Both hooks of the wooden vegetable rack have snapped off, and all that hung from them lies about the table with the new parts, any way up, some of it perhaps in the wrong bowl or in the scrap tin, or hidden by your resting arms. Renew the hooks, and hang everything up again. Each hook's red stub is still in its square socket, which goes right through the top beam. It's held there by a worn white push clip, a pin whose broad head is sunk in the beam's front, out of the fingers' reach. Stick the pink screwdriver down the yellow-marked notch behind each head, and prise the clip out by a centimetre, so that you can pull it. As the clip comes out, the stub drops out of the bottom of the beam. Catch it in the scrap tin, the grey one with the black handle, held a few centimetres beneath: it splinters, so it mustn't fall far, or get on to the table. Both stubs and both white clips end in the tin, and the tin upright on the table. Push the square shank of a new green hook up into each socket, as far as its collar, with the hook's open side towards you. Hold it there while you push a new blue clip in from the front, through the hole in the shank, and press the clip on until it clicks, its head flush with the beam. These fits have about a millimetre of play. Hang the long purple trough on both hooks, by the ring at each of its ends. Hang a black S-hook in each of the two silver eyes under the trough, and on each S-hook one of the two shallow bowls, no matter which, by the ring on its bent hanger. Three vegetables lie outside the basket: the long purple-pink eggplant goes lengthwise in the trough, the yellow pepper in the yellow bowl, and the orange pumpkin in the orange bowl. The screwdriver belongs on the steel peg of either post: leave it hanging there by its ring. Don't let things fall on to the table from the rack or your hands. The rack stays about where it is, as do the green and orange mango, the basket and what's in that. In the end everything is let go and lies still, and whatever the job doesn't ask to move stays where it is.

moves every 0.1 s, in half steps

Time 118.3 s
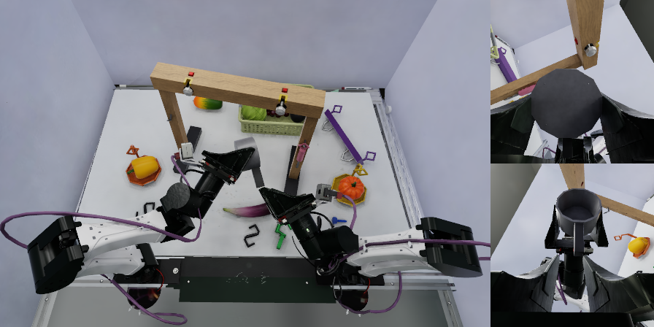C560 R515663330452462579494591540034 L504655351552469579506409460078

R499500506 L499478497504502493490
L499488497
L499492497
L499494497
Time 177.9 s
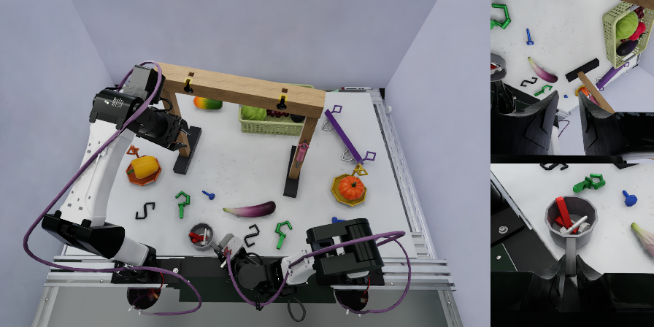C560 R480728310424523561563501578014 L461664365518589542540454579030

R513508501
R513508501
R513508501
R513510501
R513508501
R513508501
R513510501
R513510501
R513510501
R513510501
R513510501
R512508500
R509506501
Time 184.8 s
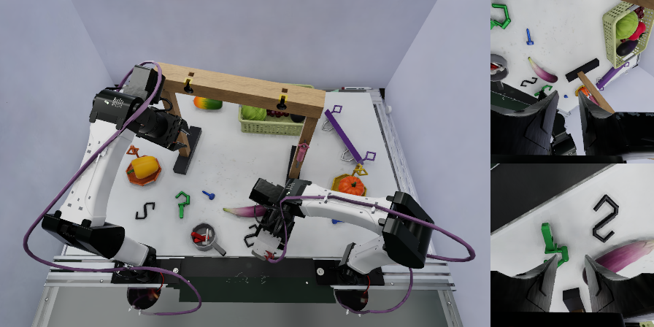C560 R525725320481595477411493546038 L461664365518589542540454579030

R546484460475478494500
R531492458479486496500
R524498458480492497500
R524504458479496496500
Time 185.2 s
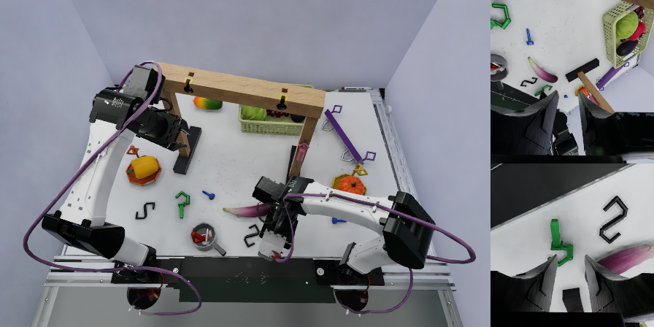C560 R527725319483595475409495541038 L461664365518589542540454579030

R525510457480498494500
R524512458480498494500
R523510460482498496500
R520504461480498497500
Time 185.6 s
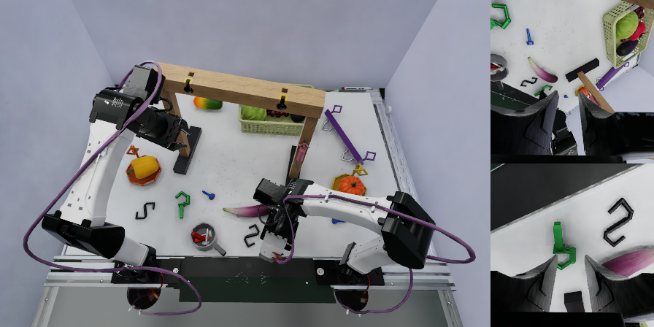C560 R528727319484595474409495541038 L461664365518589542540454579030

R520500461482498496500
R519496462482498496500
R520496461482498496500
R520496461482498496500
R520496461482498496500
R522496462480498494500
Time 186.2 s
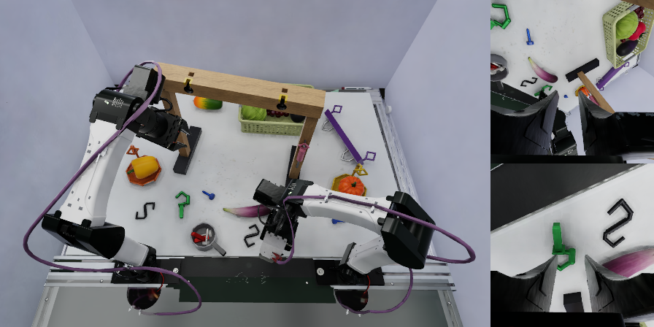C560 R527728318483595474409495540038 L461664365518589542540454579030

R522496462480498494500
R522496464482498496500
R524496465483498494500
R523496467483498494500
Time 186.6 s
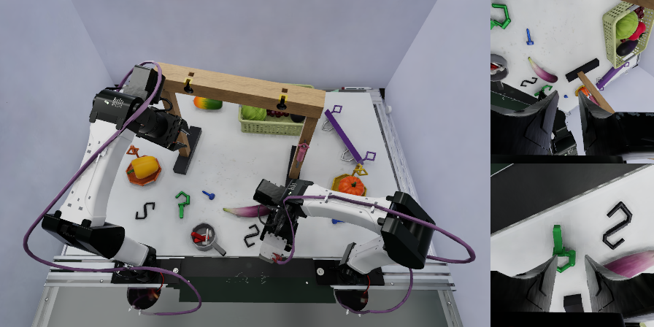C560 R527728318482595473409495540038 L461664365518589542540454579030

R523496467484498492500
R525496468485498493500
R525496468485498493500
R524496470485498493500
R524496470485498493500
R524496470485498493500
R524496470485498493500
R524496470485498493500
R523498472485498493500
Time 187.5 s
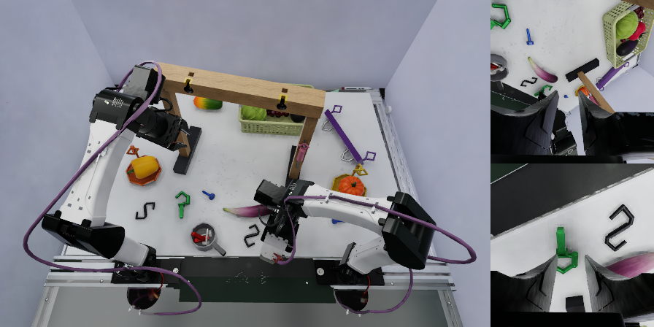C560 R528727316483594470409496540038 L461664365518589542540454579030

R518498478489498495500
R512500484492500495500
R508500491495500497500
R506500494
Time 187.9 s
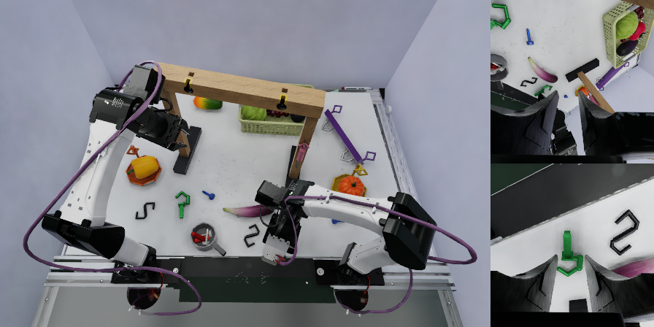C560 R529727314484593467408499540038 L461664365518589542540454579030

R506500494
R506500494
R506500494
R508500495
R508500495
R505500496
R504500498
R504500498
R504500498
R504500498
R504500498
R504500498
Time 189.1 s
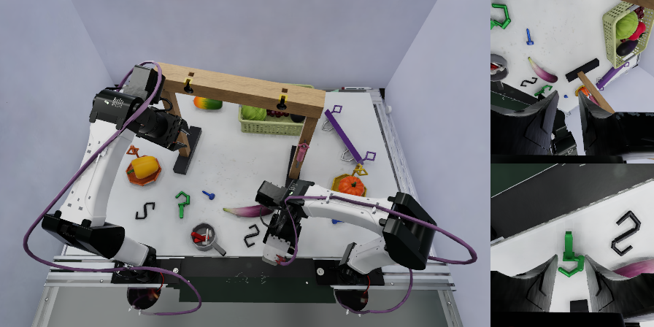C560 R530727314485593467408499540038 L461664365518589542540454579030

hold
hold
hold
hold
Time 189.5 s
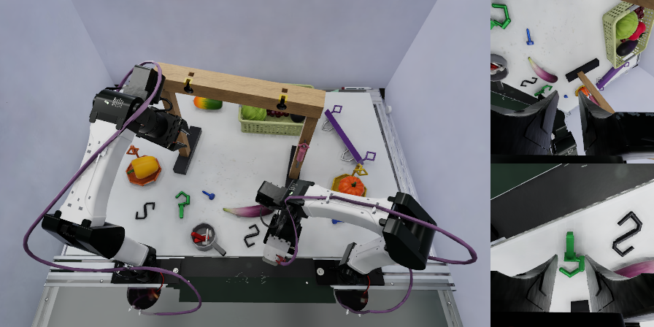C560 R530727314485593466408500540038 L461664365518589542540454579030

hold
R498514496498502499500
R497524493
R495528492498504499500
R489528495
R483526497
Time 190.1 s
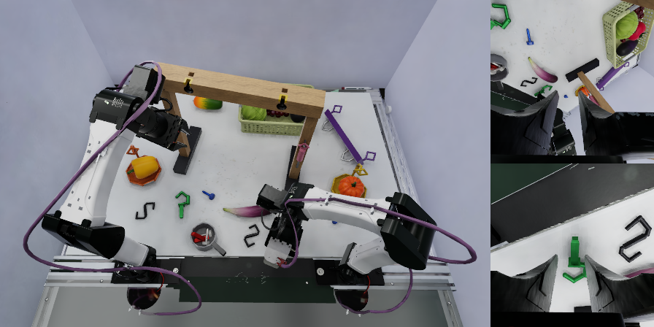C560 R531730312486593465408501540038 L461664365518589542540454579030

R483526497
R486526496
R490524494
R490524494498502499500
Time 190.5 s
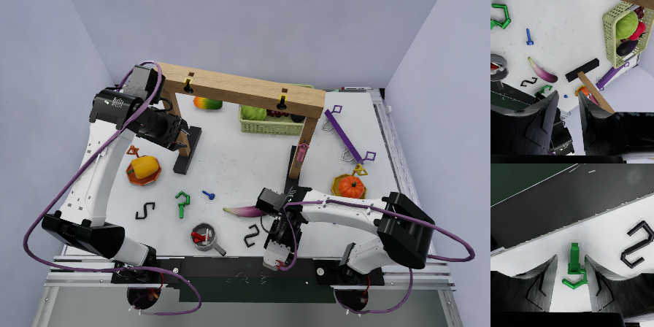C560 R531733311486593465408501540038 L461664365518589542540454579030

R492520495
R489516498
R491512499
R491510499
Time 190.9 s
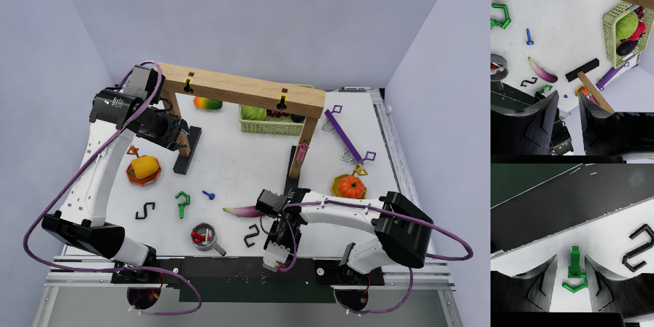C560 R531734311486592465408502540038 L461664365518589542540454579030

R491510499
R491510499
R494510499
R494508499
R494508499
R493508500
R493508500
R493508500
R493508500
R493508500
R493508500
R493504500
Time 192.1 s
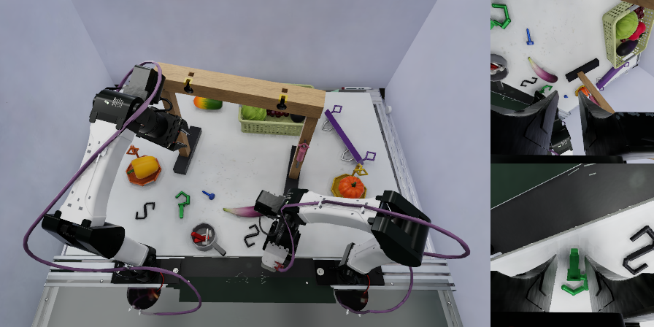C560 R530735310487592464409503541038 L461664365518589542540454579030

R494500501
hold
hold
R497500501502500501462
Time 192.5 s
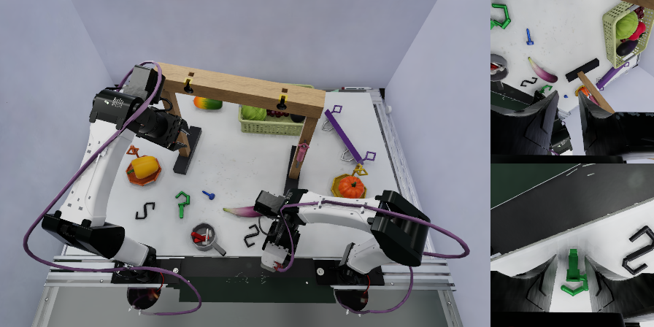C560 R530735310487592464409502541031 L461664365518589542540454579030

R497500501502500501462
R497500501502500501477
R500500500500500500490
R500500500500500500490
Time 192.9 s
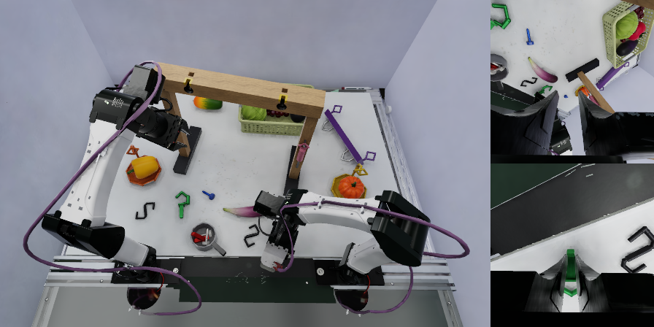C560 R530735310486592465409502541012 L461664365518589542540454579030

R500500500500500500490
R503472499
R506446499
R502428501
R491418506503500507490
R494438506504500505490
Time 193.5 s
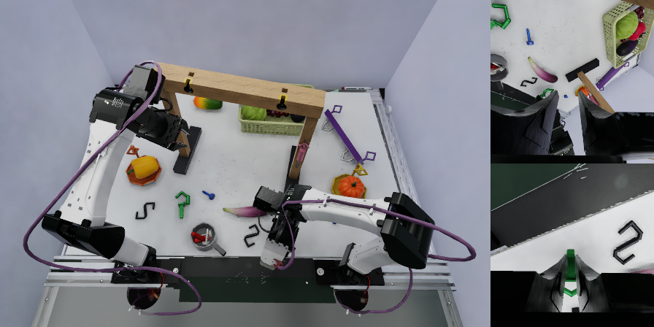C560 R529728311485593465409501541012 L461664365518589542540454579030

R502462501
R508484498
R507492500499500497490
R507498500
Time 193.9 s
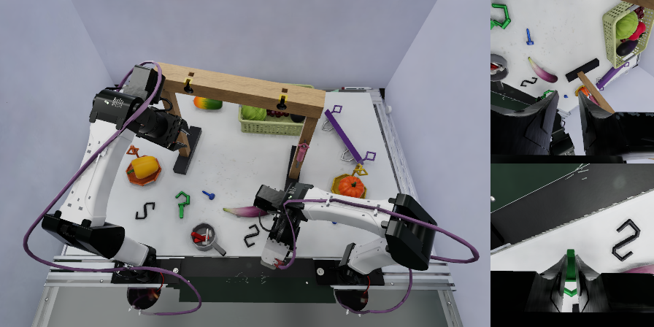C560 R529726311486592465409501541012 L461664365518589542540454579030

R507500500
R507500500
R507500500
R504500500
R504498500
R504498500
R504498500
R504498500
R503496502
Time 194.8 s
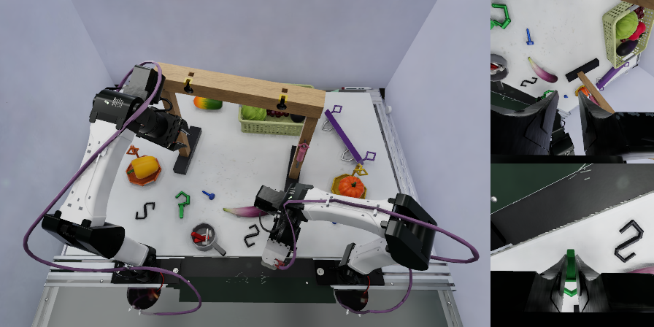C560 R530727310486592464409502541012 L461664365518589542540454579030

R502496501
R502496501
R502496501
R502496501
R502496501
R485494498492512505490 L502500497510510504505
R468490494483524508490 L505498492519518507505
R451484495474536512490 L508500479529530514500
R436478500470544514490 L509500470534536517500
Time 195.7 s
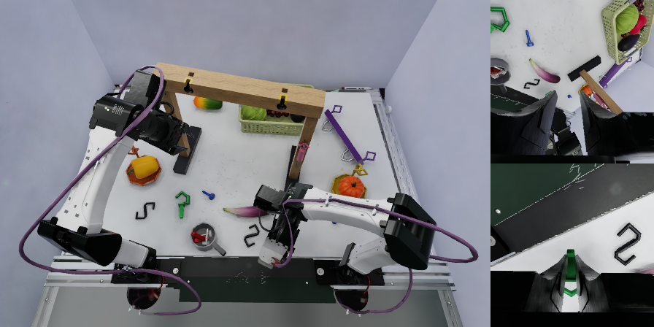C560 R528726308482589459413504549012 L463664362520587546547451573034

R424474509469548516490 L509500468539538517500
R419470513469550519490 L506504471540538518500
R418466515467550519490 L507508474539538520500
R418464517467550519490 L508508476539538520500
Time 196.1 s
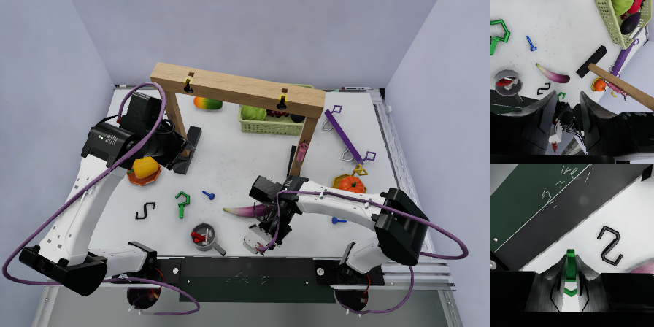C560 R519723309467582453426509566012 L464664354524580555563443554034

R418462522464548520490 L508508479539536520500
R417460523464548520490 L508512479540536518500
R417458526464548520490 L508512479540536518500
R418456529464546520490 L508510479540536518500
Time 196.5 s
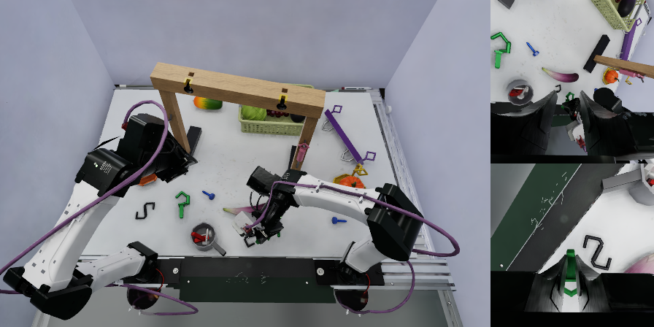C560 R511720311452572450442517580012 L466666348530572563575441531034

R418452533463546522490 L510510480540536518500
R417448538463544522490 L512512481540536518500
R420446542460544522490 L512516481540534518500
R420442544460542522490 L511516483540534518500
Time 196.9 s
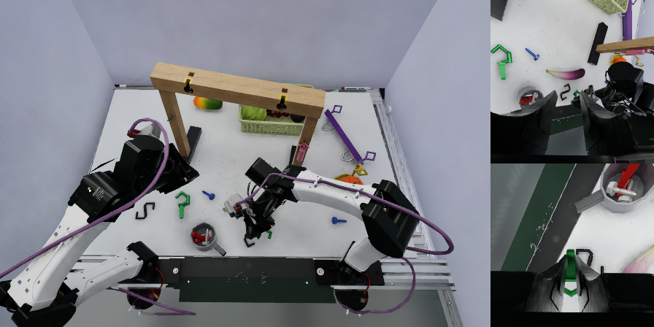C560 R503715315438561450459530586012 L467669341539563568582443506034

R421438550460542522490 L511514483540534518500
R424434554462542523490 L510514485542534517500
R426430558462540523490 L511516483542534517500
R428428561462540523490 L512516481542534517500
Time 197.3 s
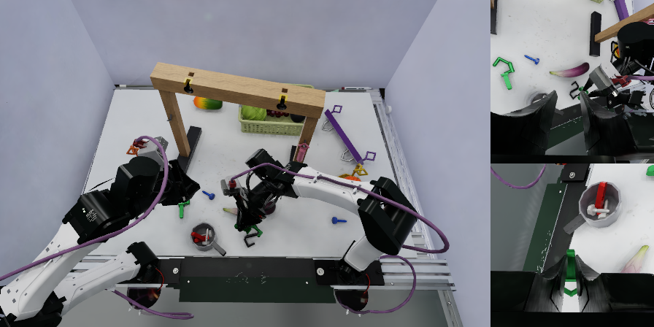C560 R495709320425548455476544586012 L469671335548554569584449481034

R432428564460538522490 L516510482541534514500
R434428567461538521490 L520508484540534511500
R438426569461536521490 L524516508531524507500
R441424572461536521490 L529526530520512506500
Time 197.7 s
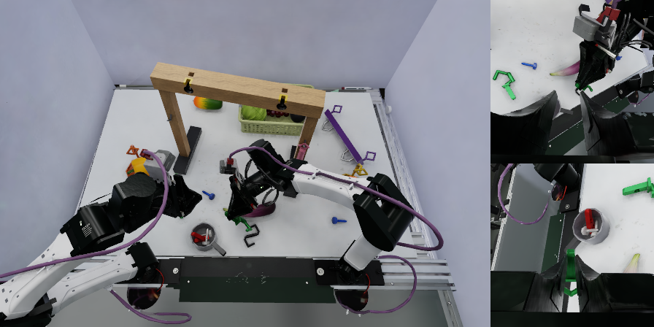C560 R488703327415536462491561579012 L471674331557546568581458460034

R444422574460536522490 L525518535512504503500
R447418578462536523490 L521510527509504501500
R451418578462536523490 L517500518507504500500
R454420577462536523490 L513500513506502499500
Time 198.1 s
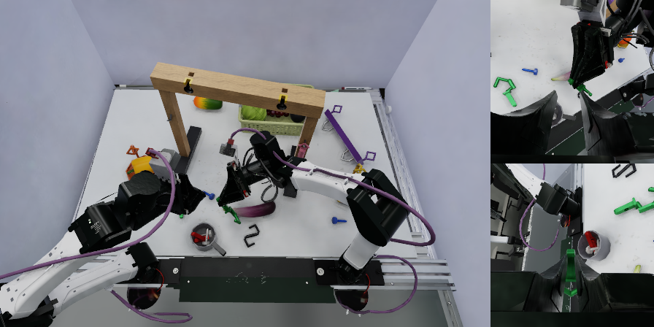C560 R482696336407524471500577564012 L472675333558544569581459458034

R457422579462536523490 L510504511
R458424582464538524490 L510506511
R460426586465540525490 L508508510
R463426585467540526490 L508508510
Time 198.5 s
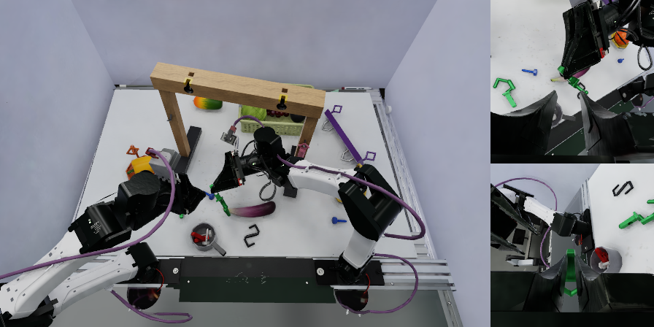C560 R477690343403514481504589545012 L472675333558544569581459458034

R471434572478534524490 L508508510
R475438567483530523490 L508508510
R480442563486528522490 L508508510
R481446561489528521490 L508508510
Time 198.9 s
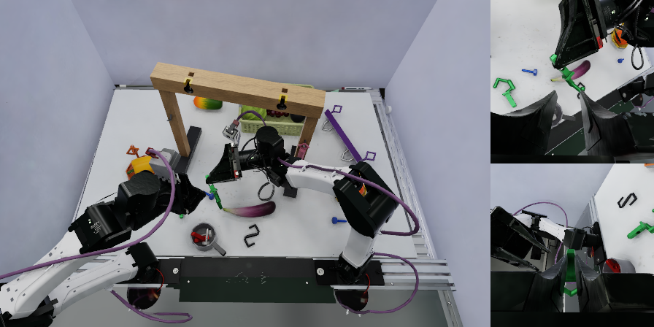C560 R475686348401508489504595531012 L472675333558544569581459458034

R482450559492526521490 L508508510
R486452553497522520490 L508508510
R487456551500520519490 L508508510
R487458551500520519490 L508508510
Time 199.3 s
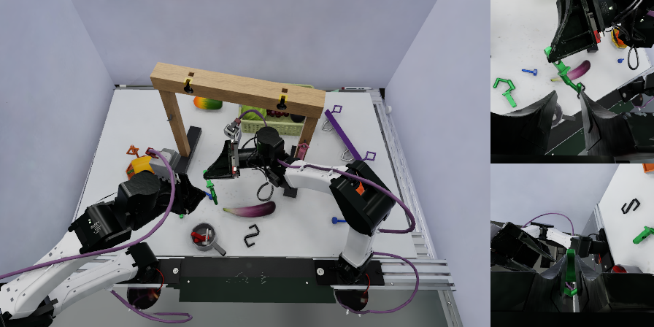C560 R473684351400505495504597522012 L472675333558544569581459458034

R488460554498522518490 L508508510
R487460555498522518490 L508508510
R487458551501520517490 L508508510
R490458546507516516490 L508508510
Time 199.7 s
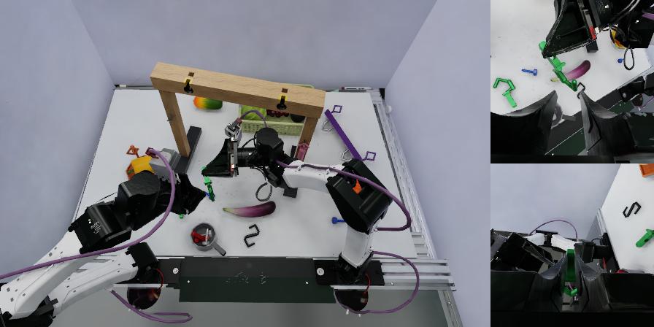C560 R472684353400504499503599515012 L473675333558544569581459458034

R493458541511514516490 L508508510
R494460536514512516490 L508506510
R495462535514512516490 L505502508
R495464535513512513490 L504500505
